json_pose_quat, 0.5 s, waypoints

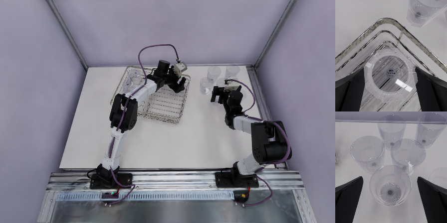R 441 -272 133, 98 3 -21, 3 -100 -1, 89. L 530 -49 94, 44 -73 -53, -86 -52 1, 72. Camera -163 16 948, 51 1 -86, -1 -100 -2
{"right": {"position": [0.441, -0.272, 0.133], "rotation": [0.013, -0.778, -0.009, -0.629], "gripper": 0.089}, "left": {"position": [0.530, -0.049, 0.094], "rotation": [0.243, 0.762, -0.427, 0.422], "gripper": 0.072}}

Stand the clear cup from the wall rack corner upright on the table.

{"right": {"position": [0.387, -0.245, 0.181], "rotation": [0.244, -0.777, 0.149, -0.560], "gripper": 0.090}, "left": {"position": [0.495, -0.010, 0.227], "rotation": [0.362, 0.781, -0.231, 0.452], "gripper": 0.052}}
